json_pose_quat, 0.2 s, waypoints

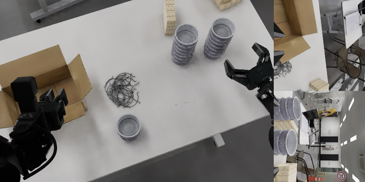R 529 -383 174, 97 26 0, 26 -97 0, 100. L 504 166 261, 72 -31 -63, -27 -95 16, 25. Camera 152 48 1105, 34 -10 -94, -28 -96 0
{"right": {"position": [0.529, -0.383, 0.174], "rotation": [0.093, -0.701, -0.093, -0.701], "gripper": 0.100}, "left": {"position": [0.504, 0.166, 0.261], "rotation": [0.129, 0.897, -0.090, 0.412], "gripper": 0.025}}

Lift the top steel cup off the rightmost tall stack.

{"right": {"position": [0.555, -0.387, 0.170], "rotation": [0.093, -0.700, -0.093, -0.702], "gripper": 0.095}, "left": {"position": [0.507, 0.156, 0.261], "rotation": [0.132, 0.900, -0.092, 0.404], "gripper": 0.024}}
